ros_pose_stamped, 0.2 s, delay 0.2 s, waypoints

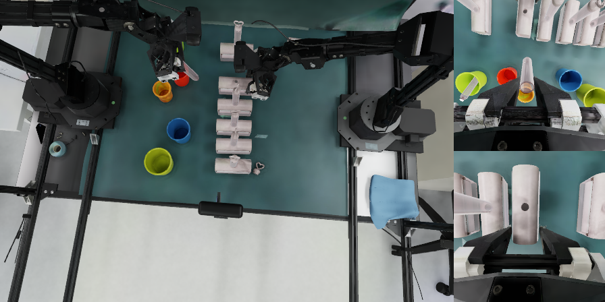R 78 -57 75, -1 41 -91, 100 4 0, 45. L 49 135 220, 3 -35 -94, -99 -14 2, 19. Camera -315 -9 901, 20 1 -98, 8 -100 1
right_pose: {position: {x: 0.0783, y: -0.0566, z: 0.0745}, orientation: {x: -0.677, y: -0.705, z: -0.147, w: 0.152}}
right_gripper: {position: 0.0452}
left_pose: {position: {x: 0.0487, y: 0.1348, z: 0.2202}, orientation: {x: 0.745, y: -0.643, z: 0.128, w: 0.122}}
left_gripper: {position: 0.0194}

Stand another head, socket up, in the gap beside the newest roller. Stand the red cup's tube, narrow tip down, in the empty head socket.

right_pose: {position: {x: 0.0811, y: -0.0561, z: 0.0621}, orientation: {x: -0.677, y: -0.705, z: -0.146, w: 0.154}}
right_gripper: {position: 0.0000}
left_pose: {position: {x: 0.0492, y: 0.1345, z: 0.2200}, orientation: {x: 0.745, y: -0.643, z: 0.129, w: 0.122}}
left_gripper: {position: 0.0000}
